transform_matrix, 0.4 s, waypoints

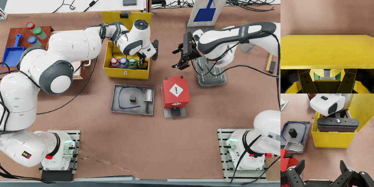R 455 -149 171, 7 70 -71, 99 -10 0, 88. L 512 27 54, -1 0 -100, -100 9 1, 65. Camera -39 5 1038, 32 4 -95, -1 -100 -5
right matrix: 0.070 0.995 0.074 0.455 0.709 -0.102 0.698 -0.149 0.701 0.004 -0.713 0.171; gripper: 0.088
left matrix: -0.095 -0.995 -0.009 0.512 -0.995 0.095 -0.003 0.027 0.004 0.009 -1.000 0.054; gripper: 0.065

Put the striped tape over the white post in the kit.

right matrix: 0.069 0.995 0.074 0.455 0.709 -0.101 0.698 -0.149 0.702 0.004 -0.712 0.171
left matrix: -0.096 -0.995 0.000 0.513 -0.995 0.096 0.003 0.028 -0.003 0.001 -1.000 0.041; gripper: 0.025
